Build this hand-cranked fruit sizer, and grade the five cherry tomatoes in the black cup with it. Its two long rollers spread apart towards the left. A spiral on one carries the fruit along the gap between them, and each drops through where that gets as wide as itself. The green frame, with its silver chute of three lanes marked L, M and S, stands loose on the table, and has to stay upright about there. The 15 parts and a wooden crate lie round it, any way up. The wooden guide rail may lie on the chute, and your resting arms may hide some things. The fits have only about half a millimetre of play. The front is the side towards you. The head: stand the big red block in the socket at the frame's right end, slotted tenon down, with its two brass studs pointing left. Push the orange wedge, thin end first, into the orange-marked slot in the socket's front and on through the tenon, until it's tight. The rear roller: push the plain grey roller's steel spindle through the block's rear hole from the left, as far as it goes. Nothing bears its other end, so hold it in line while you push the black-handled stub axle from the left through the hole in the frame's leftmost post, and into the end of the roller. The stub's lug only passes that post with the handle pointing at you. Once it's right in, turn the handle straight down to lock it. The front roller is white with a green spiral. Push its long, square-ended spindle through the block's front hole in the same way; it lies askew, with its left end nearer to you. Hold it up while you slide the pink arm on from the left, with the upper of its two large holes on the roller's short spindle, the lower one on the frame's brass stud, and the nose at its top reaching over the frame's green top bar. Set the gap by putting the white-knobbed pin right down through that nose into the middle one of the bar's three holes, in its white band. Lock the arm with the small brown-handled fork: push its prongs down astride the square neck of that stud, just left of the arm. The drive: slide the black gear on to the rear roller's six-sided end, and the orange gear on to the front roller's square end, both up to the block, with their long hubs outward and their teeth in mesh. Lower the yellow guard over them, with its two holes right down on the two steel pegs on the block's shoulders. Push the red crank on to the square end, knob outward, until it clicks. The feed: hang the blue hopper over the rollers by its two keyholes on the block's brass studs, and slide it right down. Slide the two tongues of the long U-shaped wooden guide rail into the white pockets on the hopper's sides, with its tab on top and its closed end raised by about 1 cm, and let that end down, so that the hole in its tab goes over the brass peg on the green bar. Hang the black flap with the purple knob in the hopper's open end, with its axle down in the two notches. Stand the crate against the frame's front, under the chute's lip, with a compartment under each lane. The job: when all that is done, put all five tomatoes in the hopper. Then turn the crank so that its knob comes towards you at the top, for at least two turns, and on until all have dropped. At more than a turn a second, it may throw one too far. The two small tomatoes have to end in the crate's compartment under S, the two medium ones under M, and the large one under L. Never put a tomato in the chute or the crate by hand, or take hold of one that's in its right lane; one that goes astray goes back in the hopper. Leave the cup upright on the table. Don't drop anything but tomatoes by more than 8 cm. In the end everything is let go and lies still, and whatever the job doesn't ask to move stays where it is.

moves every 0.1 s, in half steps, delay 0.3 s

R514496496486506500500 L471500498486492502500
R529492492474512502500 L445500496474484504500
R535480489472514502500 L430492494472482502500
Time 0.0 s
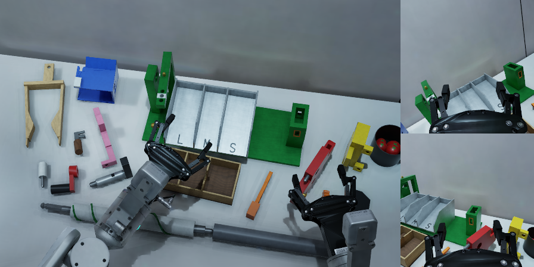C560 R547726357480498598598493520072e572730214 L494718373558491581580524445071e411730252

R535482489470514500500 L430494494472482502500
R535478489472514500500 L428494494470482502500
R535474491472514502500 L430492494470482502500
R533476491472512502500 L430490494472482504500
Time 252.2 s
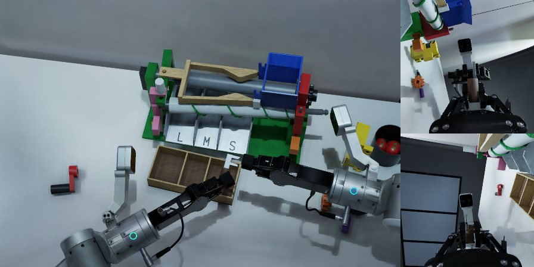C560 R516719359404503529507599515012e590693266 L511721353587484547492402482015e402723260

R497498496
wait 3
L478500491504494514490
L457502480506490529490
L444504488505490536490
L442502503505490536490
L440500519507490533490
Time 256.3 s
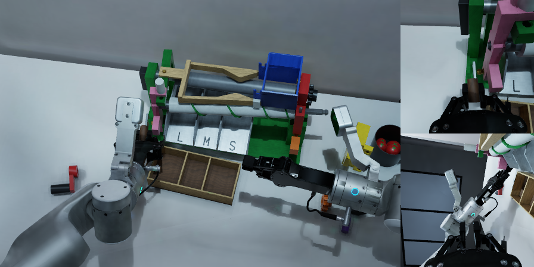C560 R516719359404502529507599515012e591693266 L471750390510555583599494492015e405711280

hold
L502504500500498502490
L506504497
L512502498
L512498500
L512498500
L512498500502498500490
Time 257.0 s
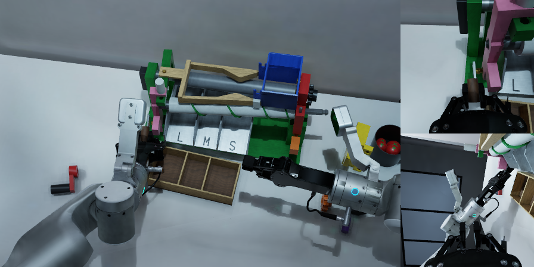C560 R516719359404502529507599515012e591693266 L472751389509555583600495492015e407712281

L508498499
L504500499
hold
hold
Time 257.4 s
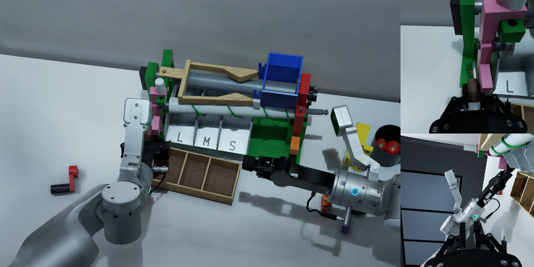C560 R516719359404502529507599515012e591693266 L474751389509554584600495493015e408712281

L502500500496502499490
L502502500493502497490
L499498504488502500490
L498502502484502502490
L501498504484500502490
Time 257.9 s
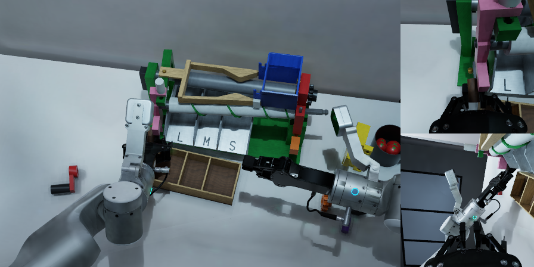C560 R516719359404502529507599515012e591693266 L475751389510555583600494492015e408712282

L499498504482500501490
L500498502488500500490
L498496502
hold
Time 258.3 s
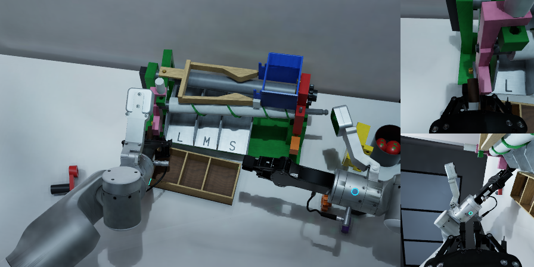C560 R516719359404502529507599515012e591693266 L474751389510564576600495492015e410710284

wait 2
L500502502498500500490
L500506502496500501490
L500508500494500501490
L500508500492500501490
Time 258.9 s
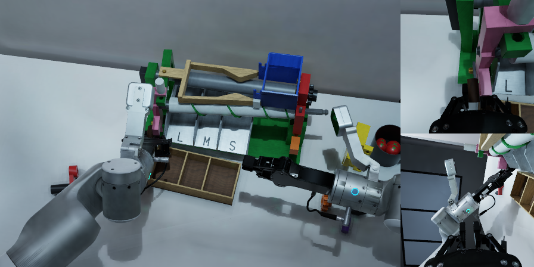C560 R516719359404502529507599515012e591693266 L474751389509567574600494492015e411709285

L500506500
hold
hold
hold
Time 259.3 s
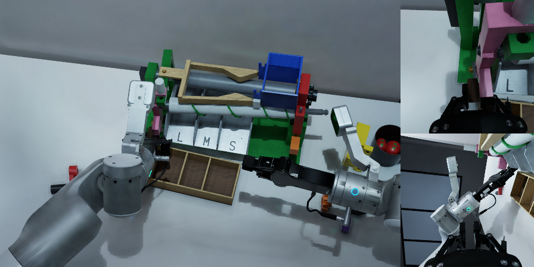C560 R516719359404502529507599515012e591693266 L474753390509570571600495492015e412709286

R512508500491512495539 L500502500500500498514
R524516498482524490539 L500502500500500500509
R531520491480528491528 L498490488500500500507
R528518488480528491509 L496478474
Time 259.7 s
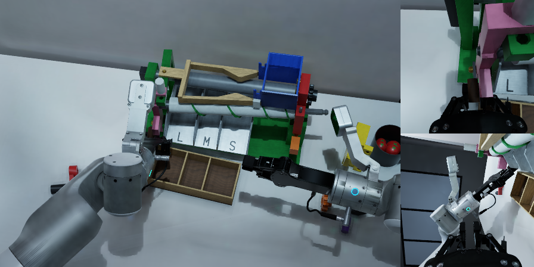C560 R516719359405504532509599512023e593693263 L474753390509570571600495492016e412709286

R529520490478528491500 L497466464
R529518490478528491500e528512445 L496462460
R529518490480528489500e505552437 L498476474
R529516490480528491500 L502494490
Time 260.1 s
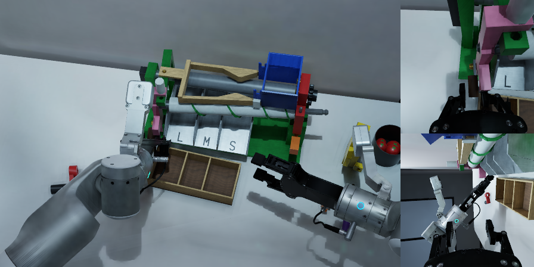C560 R522723359414515548515599496050e600694254 L474749387509570571600495493023e410709285

R529516492479528495500 L501504496
R525516492479528495500e471562456 L502504498
R525516494481530495500 L502504498
R527516492481530493500 L501504496
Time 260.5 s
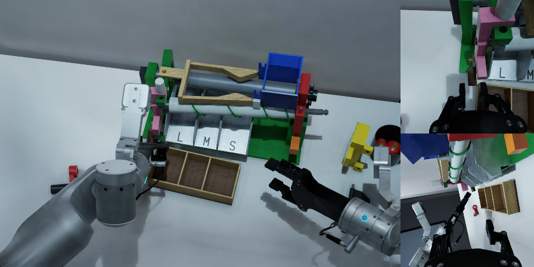C560 R529727357427531561522595478051e602701242 L473745383509570571600495493023e408709284

R527518490478528491500e481528481 L502502498
R527516492478528491500e474532488 L502500498
R523514494481528493500
R527514494481528493500
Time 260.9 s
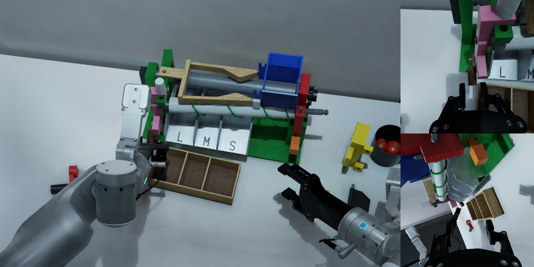C560 R535732356443545569520589459051e599709236 L473745383509570571600495493023e408709284

R527514494481528493500e466528505
R525514494480528491500e455536511
R521514493479528495500
R523514494481528493500
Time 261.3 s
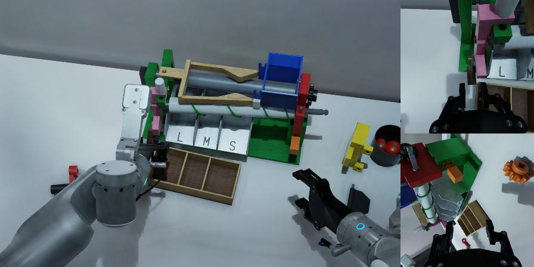C560 R543736355465561571515579440051e595713236 L473745383509570571600495492023e408709284

R526512496480528491500
R524512496480528491500e483498535
R526512498480528491500e489492538
R524514496481528493500
